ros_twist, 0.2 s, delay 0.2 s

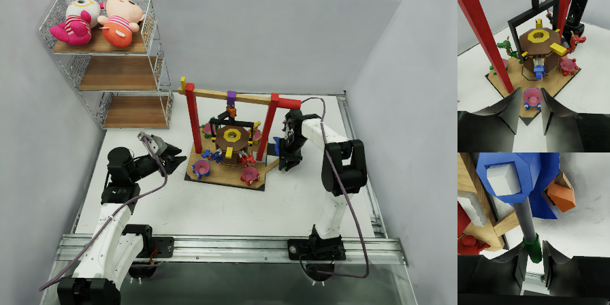R 318 -215 41, -3 15 -99, -6 -99 -15, 20. L 253 176 236, 61 -79 -9, -79 -61 0, 29. Camera -160 31 953, 51 -2 -86, 1 -100 3

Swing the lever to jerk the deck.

right_twist: {linear: {x: 0.001, y: 0.015, z: 0.001}, angular: {x: 0.00, y: 0.01, z: 0.01}}
right_gripper: {position: 0.019}
left_twist: {linear: {x: 0.000, y: 0.000, z: 0.000}, angular: {x: 0.00, y: 0.00, z: 0.00}}
left_gripper: {position: 0.029}
